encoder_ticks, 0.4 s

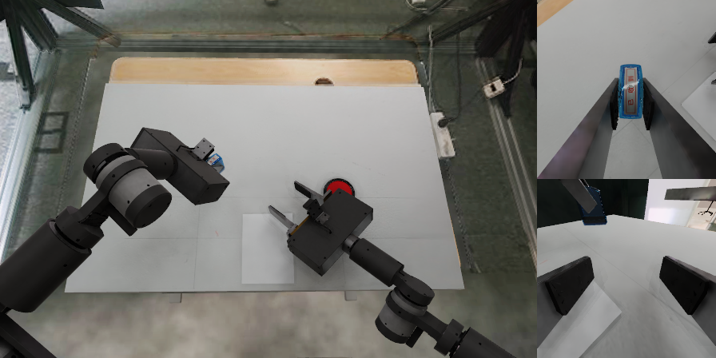R joints 120 -88 29 57 -13 -3 -137, 532 -47 31, 66 67 -34, 70 -71 -2, 70. L joints -129 -100 134 -66 -18 70 -3, 589 110 76, 40 -35 -85, -67 -75 -1, 19. Camera 251 28 784, 40 -4 -92, -2 -100 4
3411,1051,2382,2691,1898,2010,490,70,582,909,3567,1292,1846,2839,2013,19

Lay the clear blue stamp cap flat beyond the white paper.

3414,1053,2374,2704,1902,1991,496,68,532,802,3669,1442,1847,2765,1933,0
